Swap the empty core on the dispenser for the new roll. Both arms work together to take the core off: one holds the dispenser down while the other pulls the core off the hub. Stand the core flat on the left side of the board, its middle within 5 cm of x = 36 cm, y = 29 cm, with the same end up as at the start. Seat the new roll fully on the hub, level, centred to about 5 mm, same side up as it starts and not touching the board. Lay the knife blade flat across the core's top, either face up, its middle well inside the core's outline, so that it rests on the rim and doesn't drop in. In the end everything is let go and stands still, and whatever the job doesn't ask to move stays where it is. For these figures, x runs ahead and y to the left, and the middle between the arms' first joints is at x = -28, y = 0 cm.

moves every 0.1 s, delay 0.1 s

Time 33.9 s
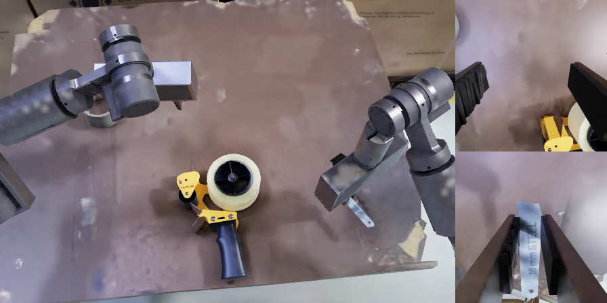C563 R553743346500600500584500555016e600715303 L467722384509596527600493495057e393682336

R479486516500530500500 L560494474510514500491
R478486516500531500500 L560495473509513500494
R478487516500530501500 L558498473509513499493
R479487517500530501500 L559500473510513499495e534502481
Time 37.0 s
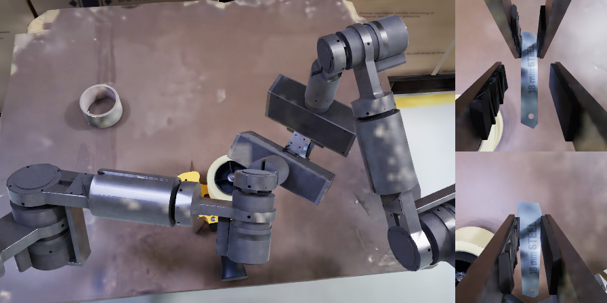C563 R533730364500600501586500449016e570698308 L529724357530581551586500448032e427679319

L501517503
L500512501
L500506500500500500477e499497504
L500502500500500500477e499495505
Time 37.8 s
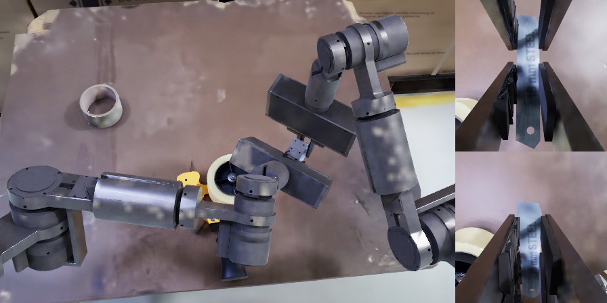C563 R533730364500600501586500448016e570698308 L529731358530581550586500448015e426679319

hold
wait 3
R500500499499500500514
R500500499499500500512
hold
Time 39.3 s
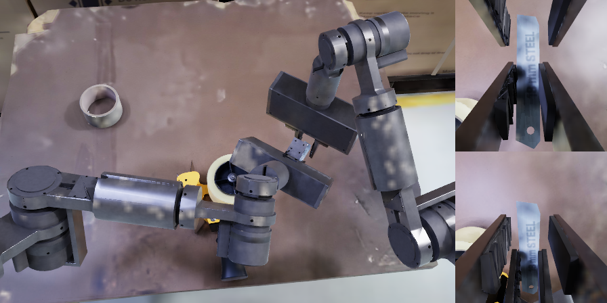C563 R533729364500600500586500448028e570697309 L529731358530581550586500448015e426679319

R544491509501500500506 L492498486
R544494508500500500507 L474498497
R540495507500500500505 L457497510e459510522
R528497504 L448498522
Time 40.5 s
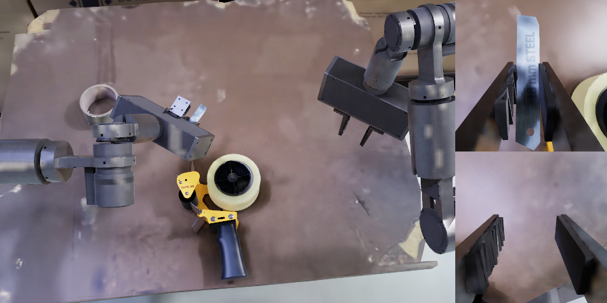C563 R556724369500600500586500449038e584700315 L477729379530581550586500448015e377689334

L442509524
L442510523e451507486
L441510522e453507483
L443511520
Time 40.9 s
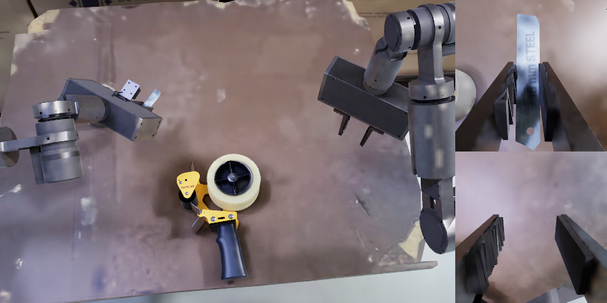C563 R556724369500600500586500449038e584700315 L450733391531581550585500448015e352691331

L442511522
L450509519
Re495500497 L459507515
Re495500497 L473505510e484502490
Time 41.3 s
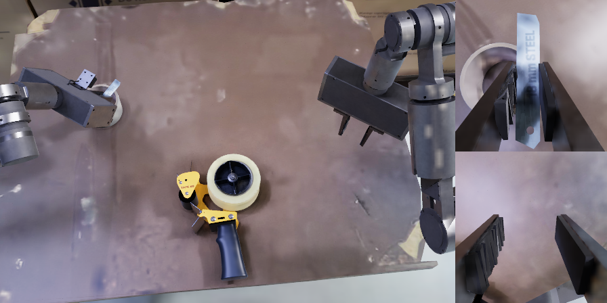C563 R556724369500600500586500449038e584700315 L428737399531581550586500448015e335690325

L483503506e492504493
L493502502
L498501500
hold
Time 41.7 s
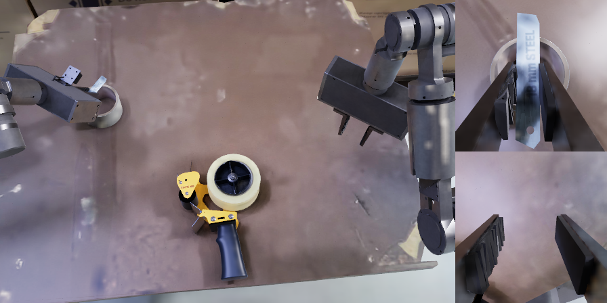C563 R556724369500600500586500449038e583700315 L422738402530581550586500449015e331690323

hold
hold
hold
L502507503
L504514507
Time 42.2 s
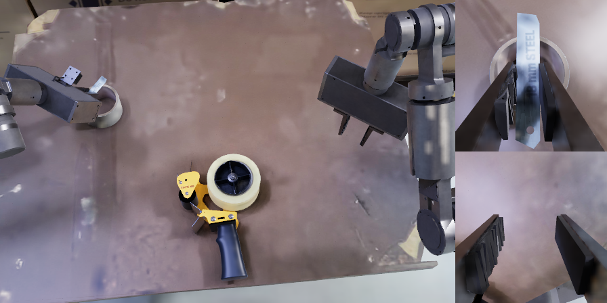C563 R556724369500600500586500449038e582700315 L422738402530581550586500448015e331690323

L504517506
L504517504
L502515501
L501513500
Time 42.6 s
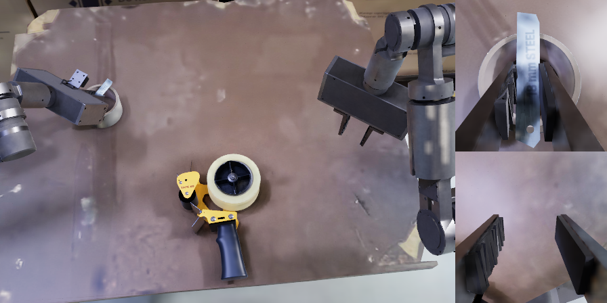C563 R556724369500600500586500449038e582700315 L424744404530581551586500449015e333692323

L500507500499501500514
L500502499499501500510
hold
hold
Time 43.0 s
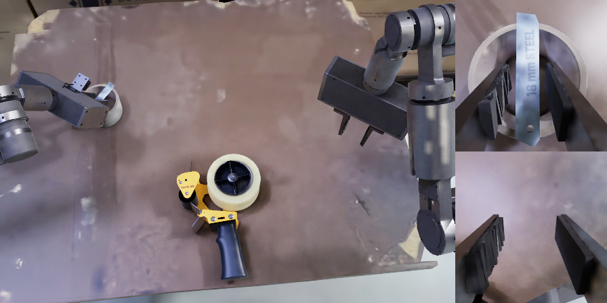C563 R556724369500600500586500449038e582700315 L424747404531581550585500448025e333692322

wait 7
L500494500
L500488500
L497478496500500500505
L494472490500500500505
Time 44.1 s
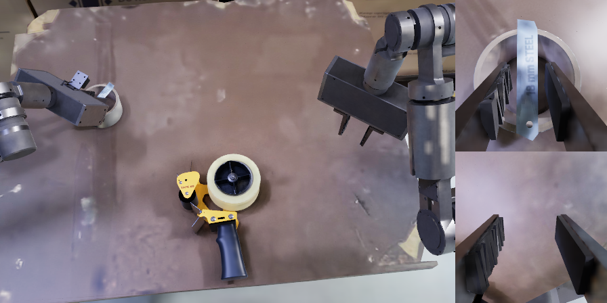C563 R556724369500600500586500449038e582700315 L424744404530582549585500448026e333691323

L492474487501499500509
L491478485501499500508
L493485488500500500505
L496491493
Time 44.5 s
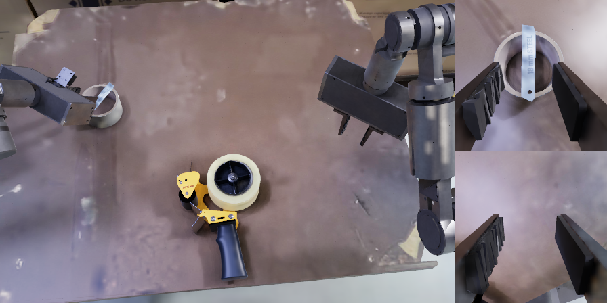C563 R556724369500600500586500449038e582700315 L420734398530581550586500448038e329689322

L498495497e500504496
Le502505497
hold
hold
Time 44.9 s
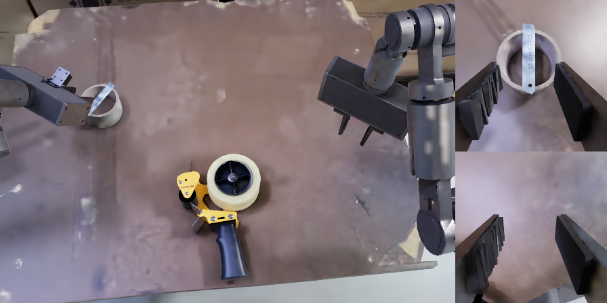C563 R556724369500600500586500449038e582700315 L419732397530581550586500448039e328690321

hold
hold
hold
hold
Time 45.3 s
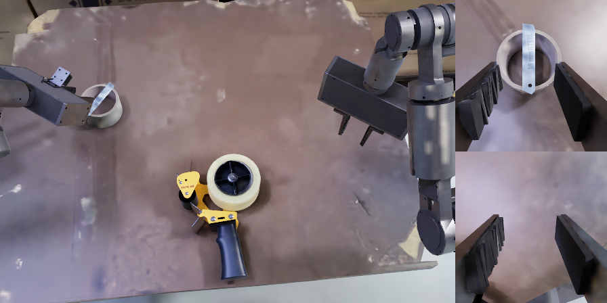C563 R556724369500600500586500449038e582700315 L420732397530581550586500448039e328690321

hold
hold
hold
hold
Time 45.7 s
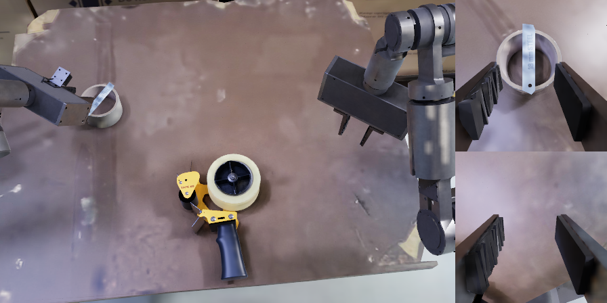C563 R556724369500600500586500449038e582700315 L420732397530581550586500448039e328690321

hold
hold
hold
hold
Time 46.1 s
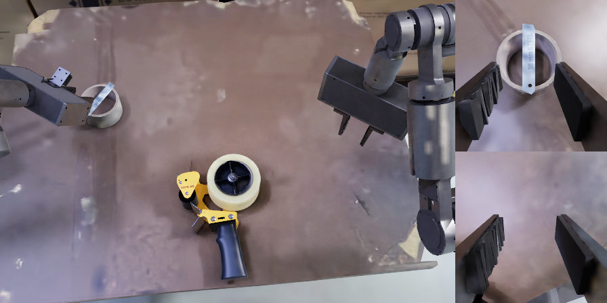C563 R556724369500600500586500449038e582700315 L420732397530581550586500448039e328690321

done
